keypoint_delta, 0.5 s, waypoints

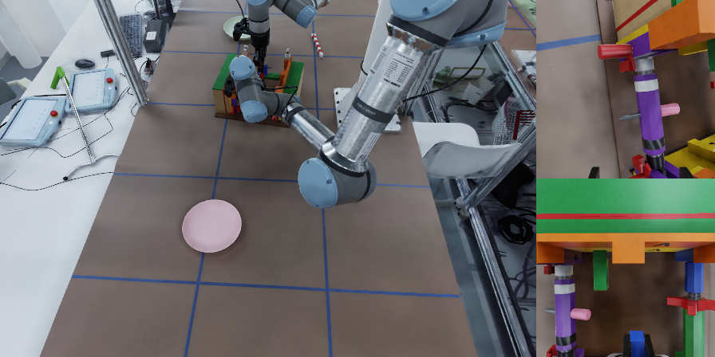R -33 853 1168, -1 100 0, 24 0 97, 14. L -32 900 988, 16 89 42, 30 -45 84, 76. Camera 1026, 0 82 58, 100 0 0

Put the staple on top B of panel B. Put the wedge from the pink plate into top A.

R512531492503500514495501487 L497504497529497492481501508
